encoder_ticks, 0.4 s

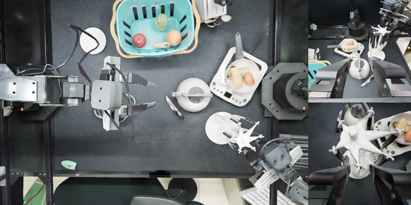R joints 65 -12 32 -31 85 119, -163 -266 171, 40 37 -83, 67 -74 0, 31. L joints -1 -18 27 -5 18 3, -6 18 319, -4 -89 -46, -100 5 0, 32. Camera -2 0 803, -5 3 -100, -1 -100 -3
2784,1913,2407,1694,3018,3405,31,2041,1838,2350,1996,2258,2083,32

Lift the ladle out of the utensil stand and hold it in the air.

2778,1913,2412,1692,3011,3403,30,2041,1838,2350,1996,2258,2083,32
